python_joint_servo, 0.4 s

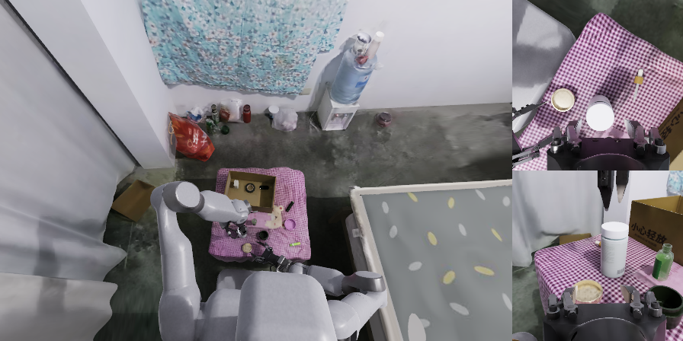R joints -33 48 -70 85 36 21 11, 320 28 41, 45 79 -42, 87 -49 0, 63. L joints -46 -76 120 -100 61 -32 8, 395 103 146, 0 0 -100, 84 55 0, 63. Camera 78 26 1446, 46 1 -89, 7 -100 2
right.servo_j([-0.571, 0.832, -1.221, 1.486, 0.635, 0.374, 0.197])
right.gripper.move(0.063)
left.servo_j([-0.797, -1.333, 2.094, -1.741, 1.072, -0.551, 0.137])
left.gripper.move(0.063)

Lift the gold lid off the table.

right.servo_j([-0.667, 0.812, -1.203, 1.438, 0.559, 0.495, 0.220])
right.gripper.move(0.064)
left.servo_j([-0.834, -1.315, 2.092, -1.772, 1.072, -0.560, 0.133])
left.gripper.move(0.064)
